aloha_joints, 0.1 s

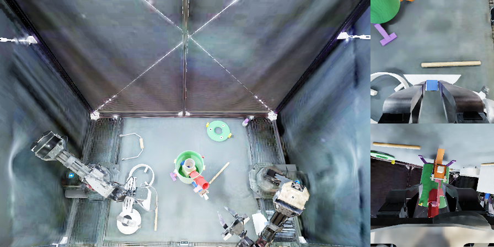R joints 63 22 24 -56 96 135, -165 -186 123, 79 52 -33, -58 80 -13, 34. L joints -33 -28 46 20 48 -43, -108 204 164, -1 -48 -88, -100 3 0, 14. Camera -248 10 1228, 45 -1 -89, 0 -100 1
[-0.574, -0.489, 0.804, 0.352, 0.844, -0.744, 0.23, 1.098, 0.386, 0.410, -0.975, 1.669, 2.363, 0.54]

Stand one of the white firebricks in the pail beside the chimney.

[-0.556, -0.518, 0.688, 0.321, 0.967, -0.687, 0.00, 1.195, 0.138, 0.426, -0.795, 1.642, 2.100, 0.62]
